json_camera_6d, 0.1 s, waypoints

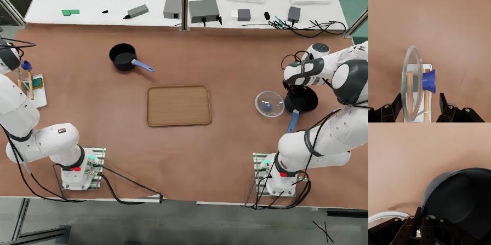R 616 -174 1222, 8 43 90, 85 44 -28, 8. L -945 -345 1162, 8 35 94, 93 -36 6, 65. Camera 1153, 1 -38 -93
{"right": {"position": [0.616, -0.174, 1.222], "rotation": [0.517, -0.789, 0.331, 0.852, 0.441, -0.281], "gripper": 0.008}, "left": {"position": [-0.945, -0.345, 1.162], "rotation": [-0.352, -0.868, 0.349, 0.933, -0.356, 0.056], "gripper": 0.065}}

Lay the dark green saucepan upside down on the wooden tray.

{"right": {"position": [0.607, -0.201, 1.171], "rotation": [0.515, -0.789, 0.335, 0.854, 0.439, -0.279], "gripper": 0.000}, "left": {"position": [-0.977, -0.336, 1.166], "rotation": [-0.354, -0.865, 0.356, 0.932, -0.358, 0.057], "gripper": 0.065}}
